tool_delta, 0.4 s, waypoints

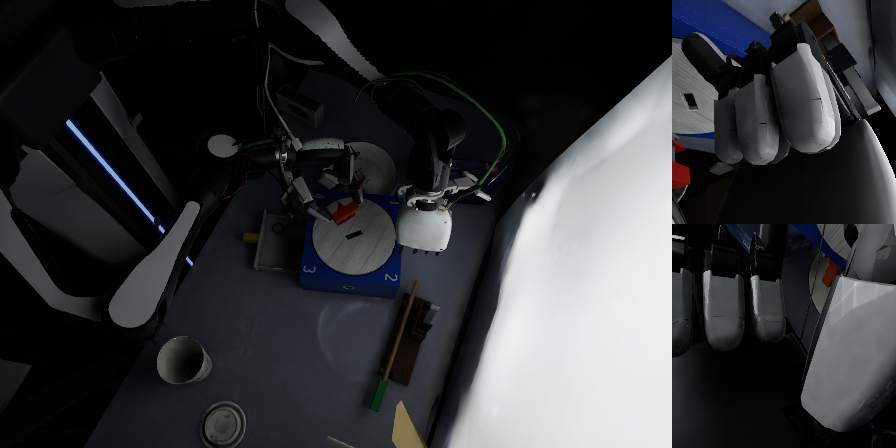R 10 754 377, 30 90 -33, -84 8 -54, 48, tips 42 110 73, 47 35 79, 26 77 10, 41 75 -2, 54 74 -18. L 154 789 385, -38 75 54, -3 57 -82, 21, tips 40 -95 74, 40 -47 77, 23 -72 14, 36 -75 1, 53 -72 -12. Camera 948, 0 91 41, 100 0 0

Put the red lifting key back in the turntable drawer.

R474552492520480476452t500501500i500499500 L500500500500500500498t500500500i500500500
